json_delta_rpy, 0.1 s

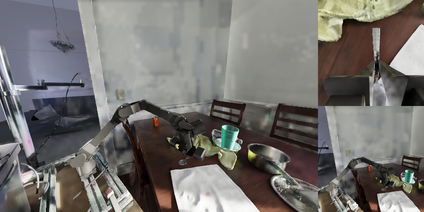R 337 395 52, 1 35 -93, 99 -10 -3, 7. Camera 537 -81 455, -63 75 -21, 77 63 -4

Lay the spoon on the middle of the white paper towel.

{"arm": {"position": {"x": -0.2, "y": -0.3, "z": -0.3}, "grip": 0.00}}
